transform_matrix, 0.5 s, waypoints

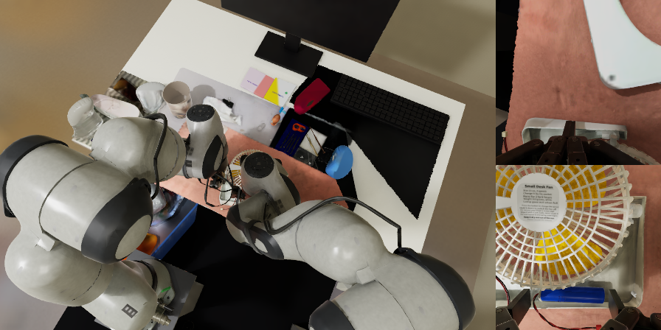R 361 95 30, 0 -1 -100, 26 -96 1, 88. L 380 222 34, -14 -15 -98, 96 21 -17, 0. Camera 115 20 1102, 31 13 -94, 38 -92 0
right matrix: 0.965 0.264 0.004 0.361 0.264 -0.964 -0.009 0.095 0.001 0.010 -1.000 0.030; gripper: 0.088
left matrix: -0.234 0.962 -0.142 0.380 0.966 0.214 -0.147 0.222 -0.111 -0.172 -0.979 0.034; gripper: 0.000

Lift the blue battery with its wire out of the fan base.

right matrix: 0.968 0.249 -0.002 0.361 0.249 -0.968 -0.005 0.095 -0.003 0.004 -1.000 0.012; gripper: 0.087
left matrix: -0.226 0.963 -0.148 0.375 0.969 0.206 -0.140 0.221 -0.104 -0.175 -0.979 0.029
